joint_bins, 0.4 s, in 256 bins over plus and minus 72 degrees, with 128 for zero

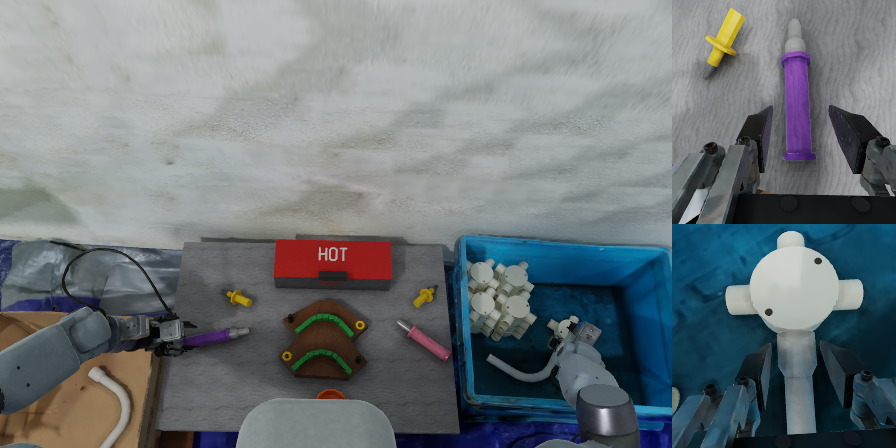R joints -17 38 -75 36 126 -9 3, 471 -671 31, 41 -27 -87, -55 -83 -1, 41. L joints -30 -17 108 -91 -39 -12 29, 417 303 231, 25 -55 -80, -97 -19 -18, 45. Camera -16 -6 1555, 49 -2 -87, 0 -100 2

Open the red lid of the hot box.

136 107 128 161 122 133 136 204 138 116 128 133 123 128 116 114
